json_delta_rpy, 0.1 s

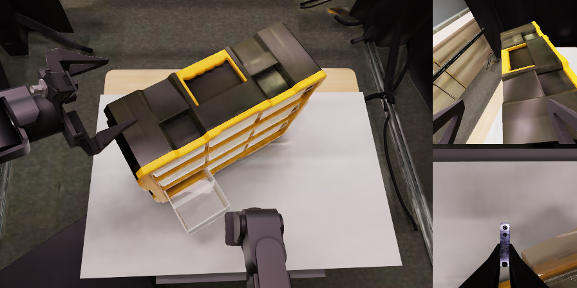R 504 -64 84, -4 3 -100, -83 56 5, 10. L 426 223 375, 94 1 -35, -11 -94 -31, 99. Camera 412 -41 776, 22 25 -94, 82 -58 4

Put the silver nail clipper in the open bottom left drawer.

{"right": {"position": {"x": 0.0, "y": 2.1, "z": 15.0}, "rotation": {"roll": -0.2, "pitch": -0.3, "yaw": -5.6}, "grip": 0.00}}
